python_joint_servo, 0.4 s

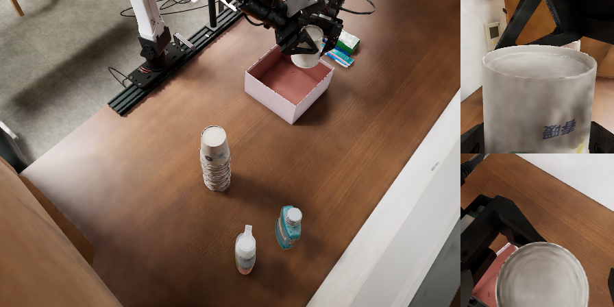R joints 15 87 78 -30 -23 -17, 407 -77 293, 58 55 -59, 68 -73 -1, 91. L joints -23 111 62 47 53 1, 408 -68 249, 25 -97 -1, -97 -25 2, 69. Camera 665 -661 871, -30 35 -89, 76 65 0
right.servo_j([0.258, 1.513, 1.362, -0.525, -0.401, -0.297])
right.gripper.move(0.091)
left.servo_j([-0.398, 1.939, 1.087, 0.819, 0.923, 0.014])
left.gripper.move(0.069)

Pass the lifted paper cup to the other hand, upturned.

right.servo_j([0.206, 1.372, 1.325, -0.609, -0.437, -0.319])
right.gripper.move(0.092)
left.gripper.move(0.063)
